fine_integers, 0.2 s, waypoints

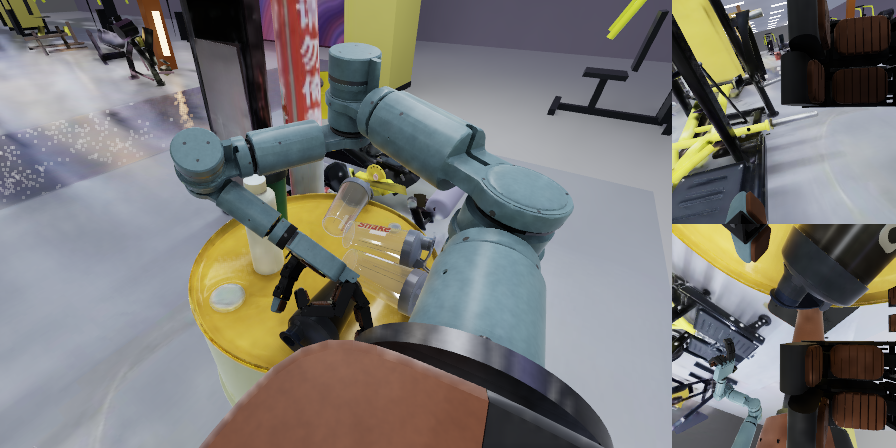R 224 -314 83, 20 72 -67, 98 -10 18, 129, tips -77 -47 122, -118 -193 102, -93 -205 98, -14 -82 62, 5 -92 52. L 362 367 -179, 83 32 -46, 31 -95 -9, 147, tips -81 47 121, -118 210 87, -92 222 82, -12 82 61, 8 92 53. Base. Head -61 38. Camera 25 -52 532, 38 -70 -60, -88 -47 0
22414,-31366,8279,-18216,-17746,-9865,12916,-7739,-4747,12238,-11807,-19290,10177,-9293,-20509,9771,-1411,-8165,6201,540,-9164,5196,36153,36744,-17880,-24752,-3312,-14785,14673,-8088,4691,12076,-11806,21032,8669,-9231,22217,8203,-1215,8245,6083,826,9170,5287,0,0,0,-10727,6551

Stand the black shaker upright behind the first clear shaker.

22722,-31562,5845,-17944,-17882,-9988,13112,-7705,-4761,12229,-11800,-19280,10185,-9284,-20494,9782,-1411,-8147,6159,540,-9157,5181,36161,36749,-17871,-24747,-3315,-14790,14671,-8086,4690,12076,-11805,21029,8672,-9230,22214,8206,-1216,8254,6103,826,9169,5285,-14,4,3,-10722,6552
